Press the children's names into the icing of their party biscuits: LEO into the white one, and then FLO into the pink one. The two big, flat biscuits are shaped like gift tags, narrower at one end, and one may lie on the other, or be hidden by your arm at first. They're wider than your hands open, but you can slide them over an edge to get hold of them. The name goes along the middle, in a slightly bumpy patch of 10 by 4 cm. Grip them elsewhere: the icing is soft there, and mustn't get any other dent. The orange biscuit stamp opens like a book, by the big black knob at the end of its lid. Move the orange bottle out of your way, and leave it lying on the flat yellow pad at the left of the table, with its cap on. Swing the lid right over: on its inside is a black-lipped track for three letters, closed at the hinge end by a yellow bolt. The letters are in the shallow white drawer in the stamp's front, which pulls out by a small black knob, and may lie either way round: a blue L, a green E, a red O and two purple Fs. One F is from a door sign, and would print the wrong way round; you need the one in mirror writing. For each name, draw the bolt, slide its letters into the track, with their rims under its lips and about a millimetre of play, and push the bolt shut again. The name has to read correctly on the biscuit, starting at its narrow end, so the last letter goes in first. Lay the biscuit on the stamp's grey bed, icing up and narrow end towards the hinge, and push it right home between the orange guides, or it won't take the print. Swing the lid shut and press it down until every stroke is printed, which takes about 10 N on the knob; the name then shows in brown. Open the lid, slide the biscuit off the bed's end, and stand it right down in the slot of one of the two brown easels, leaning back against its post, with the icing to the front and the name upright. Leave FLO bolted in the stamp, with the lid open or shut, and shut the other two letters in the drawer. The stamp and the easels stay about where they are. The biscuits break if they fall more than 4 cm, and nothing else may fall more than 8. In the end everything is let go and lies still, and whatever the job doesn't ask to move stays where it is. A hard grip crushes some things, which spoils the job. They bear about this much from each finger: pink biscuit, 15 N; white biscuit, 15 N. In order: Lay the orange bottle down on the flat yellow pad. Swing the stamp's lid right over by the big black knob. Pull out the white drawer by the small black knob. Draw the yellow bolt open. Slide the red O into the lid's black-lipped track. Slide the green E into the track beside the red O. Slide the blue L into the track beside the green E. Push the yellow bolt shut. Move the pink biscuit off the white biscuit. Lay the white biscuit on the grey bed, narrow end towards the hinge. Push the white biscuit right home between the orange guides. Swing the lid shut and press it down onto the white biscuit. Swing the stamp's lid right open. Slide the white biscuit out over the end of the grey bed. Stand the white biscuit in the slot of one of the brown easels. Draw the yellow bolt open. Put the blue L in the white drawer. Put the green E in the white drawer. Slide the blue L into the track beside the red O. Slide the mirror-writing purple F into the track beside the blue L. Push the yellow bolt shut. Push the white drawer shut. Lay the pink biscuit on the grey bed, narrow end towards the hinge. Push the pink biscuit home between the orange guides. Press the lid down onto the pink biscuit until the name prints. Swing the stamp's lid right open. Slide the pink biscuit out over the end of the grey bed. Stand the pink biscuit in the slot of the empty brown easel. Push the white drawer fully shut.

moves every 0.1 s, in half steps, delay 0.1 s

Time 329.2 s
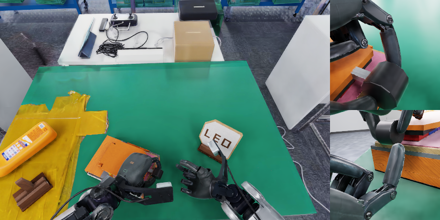C553 R513656308409472530475596512030e583624228 L493659302552584513455540420028e414623233

L504520481492502502490
L504520481492502502490
L504520481492502502490
L504520481492502502490
L504520481492502502490
L504520481492502502490
L504520481492502502490
L504520481492502502490
L504520481492502502490
L504520481492502502490
L504520481492502502490
L504520481492502502490
L504520481492502502490
L504520481492502502490
L496480491491502498490
L487438499490502494490
L471380519495500487490
L461340537498500482490
L443352541498500480490
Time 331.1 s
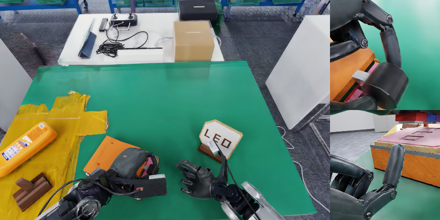C553 R513656308409472530475596512030e583624228 L487641303557582505457535417028e408621234

L436374534499500478490
L426398535497500478490
L418410536498500480490
L408426540501502487490
L403438544503502493490e453472518
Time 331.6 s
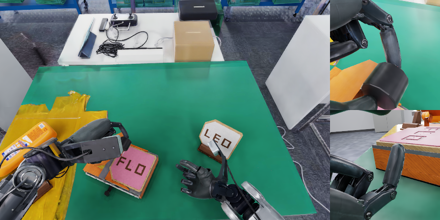C553 R513656308409472530475596512030e583624228 L465618313569572501463537415027e395615239

L396456547e454468516
L394470548504500499490
L391488546508500510490
L391502546512500520490
L395520543515500530490
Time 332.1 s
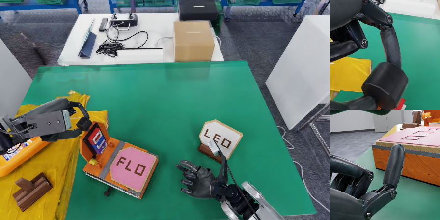C553 R513656308409472530475596512030e583624228 L436614325564577505460538416027e382606243

L398532540516500535490
L408550536517500539490
L413562533518500543490
L424578529517502539490
L432588525514502536490
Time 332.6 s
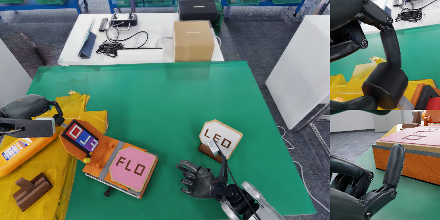C553 R513656308409472530475596512030e583624228 L411629334531593519448533421027e375599245

L447598518511502532490
L460604515510502528490
L477602507506502519490
L490596502504502511490
L504582499502502508490
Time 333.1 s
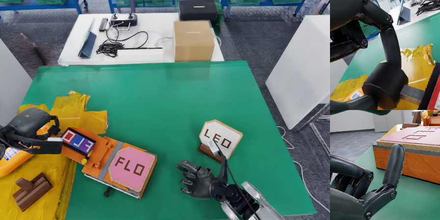C553 R513656308409472530475596512030e583624228 L398654338509596528441528424027e380601248

L512570497
L516554499501504504490
L520544498501504504490
L520526498
L522514497
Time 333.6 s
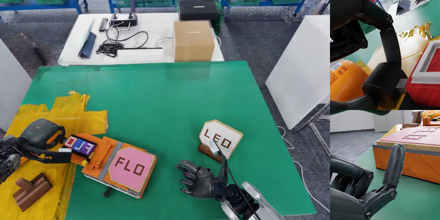C553 R513656308409472530475596512030e583624228 L398667338505596529441526424027e388604253

L520510496
L519508494
L519506494
L519506494
L517506492
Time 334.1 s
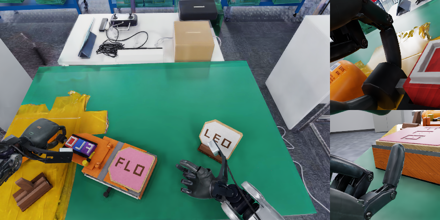C553 R513656308409472530475596512030e583624228 L398667338504595530441526424027e389604253

L517506494
L517506494498504498525
L517506494498504500525
L515506495500504500515
L501496504
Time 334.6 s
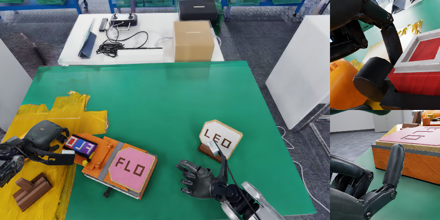C553 R513656308409472530475596512030e583624228 L401668337505596528439525425043e389604253

L501496504
L501494504
L500496502
hold
hold
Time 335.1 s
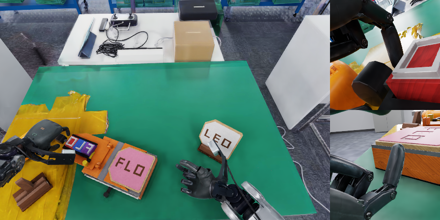C553 R513656308409472530475596512030e583624228 L401667337505596529439526425043e388604252

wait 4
L500482500
L500462500
L511440496
L524428489
L570438466484492493496
L611454447469480488500
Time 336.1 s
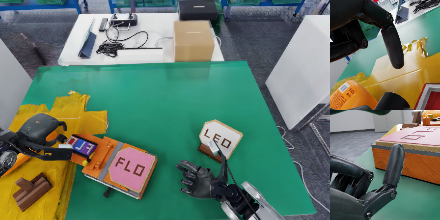C553 R513656308409472530475596512030e583624228 L407653334505597524444523420043e382605246

L634482438469484488490
L634502440475486489491
L627514442477486491490
L618514448477488491493
L599522456482490492491
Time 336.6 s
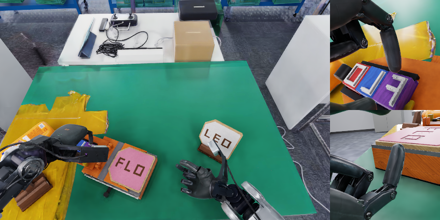C553 R513656308409472530475596512030e583624228 L438653320512599500459505409027e390613241

L588528463484490493494
L556530474489494496500
L530526485
L502514498e518510490
L495500503502502500500e514508491
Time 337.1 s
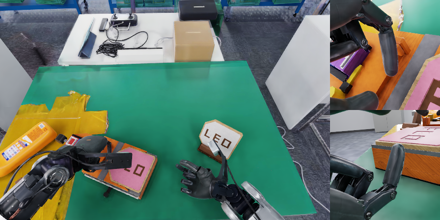C553 R513656308409472530475596512030e583624228 L450659314514599494463500407020e400618239

L497496503
hold
hold
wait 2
L500526500
L496554499
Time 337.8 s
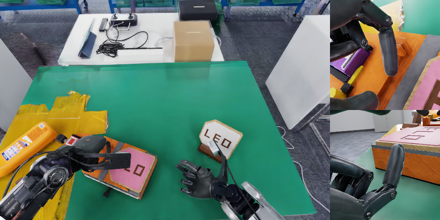C553 R513656308409472530475596512030e583624228 L449660315515599496463502407020e402619238

L495544495496502501500
L499518496
hold
hold
L502500502
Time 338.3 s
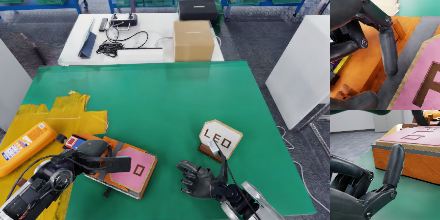C553 R513656308409472530475596512030e583624228 L448666314515599494462500408020e402619238

L504500501
L517498494
L528498488
L533500485
L530502485e528512486
L528502486e530512485
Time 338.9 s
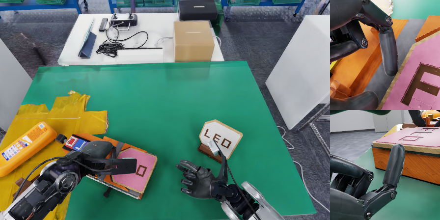C553 R513656308409472530475596512030e583624228 L454665313514599494462500408020e405620237

L528502486
L524502489
L524502489
L514502491
L503502495
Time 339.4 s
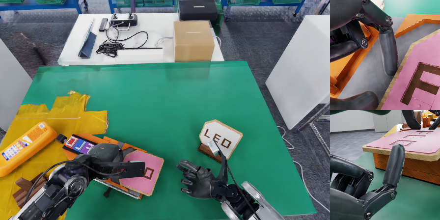C553 R513656308409472530475596512030e583624228 L460666310515599494462500408020e410622235

Le509504492
Le509504492
hold
hold
hold
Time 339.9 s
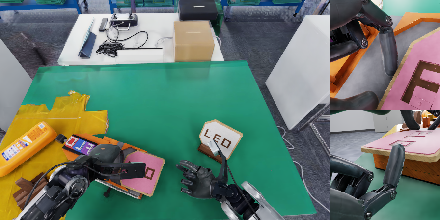C553 R513656308409472530475596512030e583624229 L460666310515599494462500408020e411622235

hold
R490502500497490484500 L495478503
R478506501494480471500 L491456504
R466504505493470457500 L469434507
R458508505489464447500 L450420507
R467498509494472464500 L398424504511516485519e415484486
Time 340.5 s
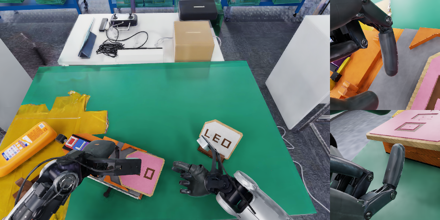C553 R505658307401502512502600500030e583621238 L454654310515599493461499408020e404620234

R488498513501484477500 L357434500518534471519e357462474
R501504506500496492500 L346450497514526481526
R507498503503502503500 L372454497510518488520
R508502500 L423472496505510493517
R506502499 L455486500502502498510
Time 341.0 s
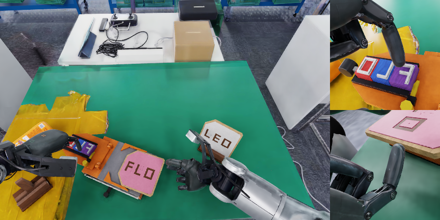C553 R504658308401509507509600502030e585615249 L424640310531595499444518419051e382612230

L494498499500500500506
L509506502
L514506499
L506502499
hold
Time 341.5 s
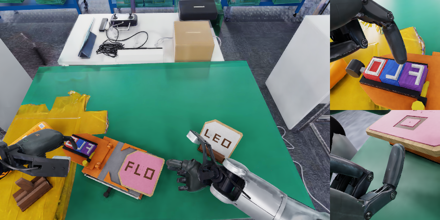C553 R505658308401509507509600502030e585615249 L424640310531595499444518419055e380611230

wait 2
R499518504
R498534509
R490546508
R479550509
R466530505
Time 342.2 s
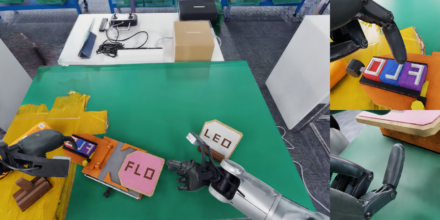C553 R504667310401508507509600502030e580616249 L424640310531595499444518419055e380611230

R455508501
R451494500e455506501
R453490500e457504499
R473492498498500500488
R493498497498500500488
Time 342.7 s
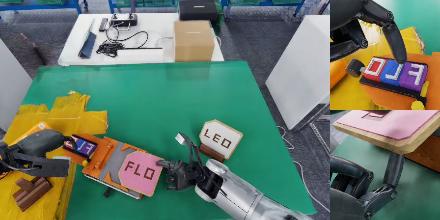C553 R494667310401509507509600501028e572617250 L424640310531595499444518419055e380611230

hold
hold
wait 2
R496502501
R494504499
R494502499
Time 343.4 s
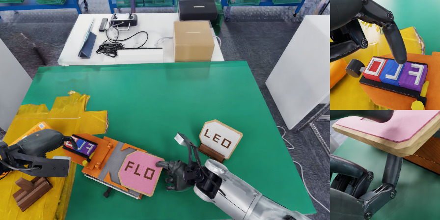C553 R494667311401509507509600501021e571617250 L424640310531595499444518419055e380611230

R494498499
R496498501502500500489
R496498501502500500489
R496500499
hold
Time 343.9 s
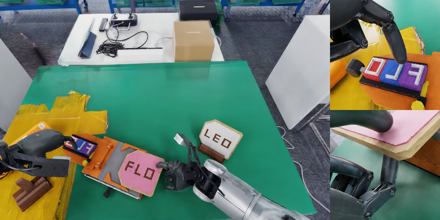C553 R494667311401509507509600502009e571617250 L424640310531595499444518419055e380611230

hold
hold
hold
hold
hold
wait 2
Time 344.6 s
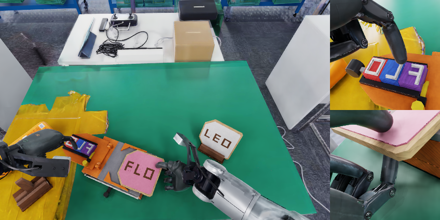C553 R494667311401509507509600502009e572617250 L424640310531595499444518419055e380611230

hold
R511474496
R523446491
R525454494
R520472498
R510490500
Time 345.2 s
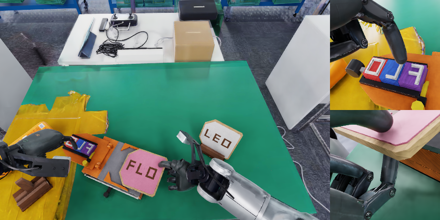C553 R497660309401510507510600501009e577617249 L424640310531595499444518419055e380611230

R503498503
R501500504
R499498504
R498496502
R498494502
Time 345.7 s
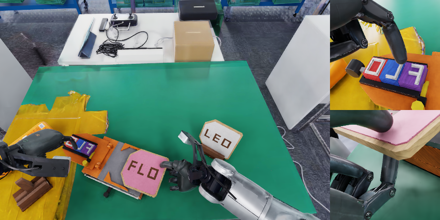C553 R498660309401510507510599501009e578617249 L424640310531595499444518419055e380611230

R498494502
R499494504
R501496504
R500496502
hold
hold
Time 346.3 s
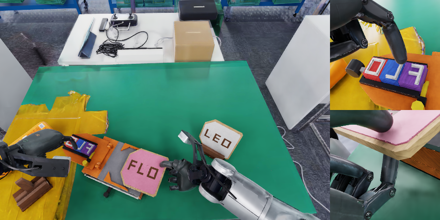C553 R497660309401509507509600502009e578617249 L424640310531595499444518419055e382612229

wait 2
L513496495488488484500
L526492488479476468500
L543486480469464451496
L552482476462456439500
L554484476465460440494
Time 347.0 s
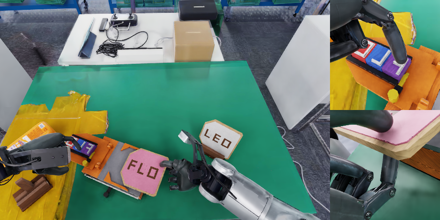C553 R497659309401509507509600502009e578617249 L432637306562578491471512405055e393619225

L550486477468464448495
L546484478471466451495
L546484478471466453500
L544486478471466453494
L546486478471466453500
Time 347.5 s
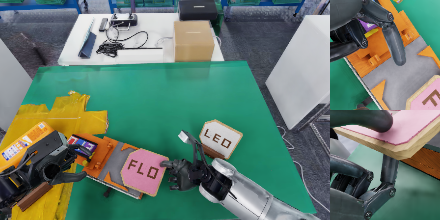C553 R498659309401509507509600502009e578617249 L445633301592540500504490401045e412626214

L546486478469466453495
L550494467466470456500e422488441
L552496466468474458500e475492452
L547494471475478462500
L529494483485484477500
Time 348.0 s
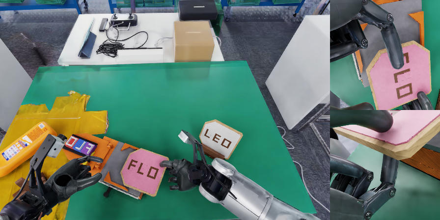C553 R498659309401509507509600502009e578617249 L456629296597505522522460411039e407625202

L518496490491492488500e490496492
L503498497500500498500e463496508
L496502501505506505500
R498490500514492499500 L495502503503504503500
R496478499530486498500 Le464494514
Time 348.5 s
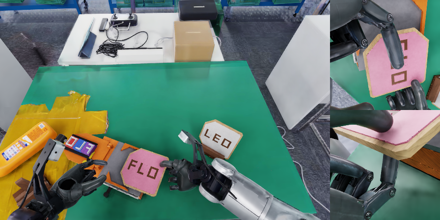C553 R497659309401509506509599506009e579617249 L457629295597502524522458412039e405624201

R493466497546480496500 Le456492516
R491458496556474496500
R493460495553476497500
R495464495546478496500e527482519 Le470492515
R493466495544480497500e523480520 Le459490517
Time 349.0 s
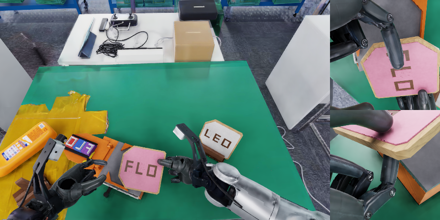C553 R495648309401512491506586550009e584615251 L457629295597501524522457412039e400623203

R494464499544480495500
R493466497542480495500
R493464497542482497500
R493466497542482497500 Le460486521
R493464497542480497500e504498499 Le454484524
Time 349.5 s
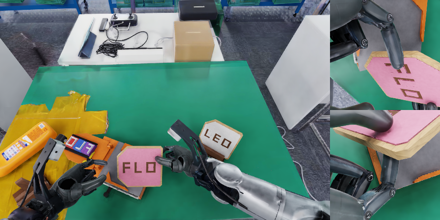C553 R494639309404521481497559580009e588611254 L457629295597501524522457412039e396622205

R495466497538482498500e502502498
R493468497534486499500
R495480497524490499500
R498488498512494499500 Le473488516
R500500498502498498500 Le471488519
